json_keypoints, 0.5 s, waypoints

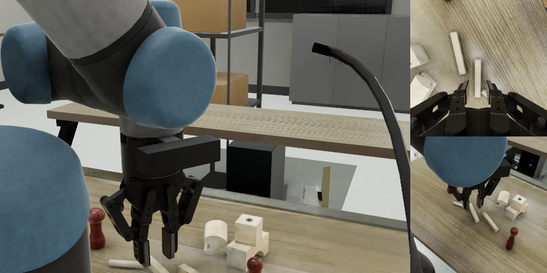R 262 31 36, 0 0 -100, -84 55 0, 28. Camera -213 -244 343, 88 38 -28, 40 -92 0
{"arm": {"points": [261.9, 31.0, 155.8, 282.4, 17.7, 35.9, 242.3, 43.9, 35.7]}}

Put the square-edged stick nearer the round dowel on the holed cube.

{"arm": {"points": [261.6, 30.7, 142.0, 280.1, 18.7, 22.0, 243.8, 42.3, 21.9]}}
